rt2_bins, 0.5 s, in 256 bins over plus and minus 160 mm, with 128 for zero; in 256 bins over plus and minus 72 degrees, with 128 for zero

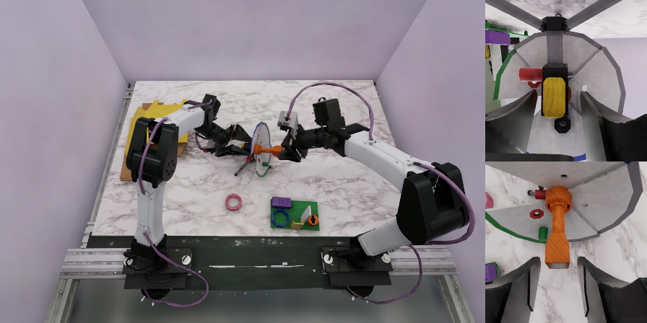R 322 -88 141, 22 78 -59, 96 -28 0, 45. L 357 22 101, -20 -77 -61, 96 -27 2, 50. Camera -107 49 848, 48 -1 -88, -1 -100 0

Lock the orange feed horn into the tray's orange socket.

0 128 128 128 128 128 128 121 128 128 128 128 128 128 107
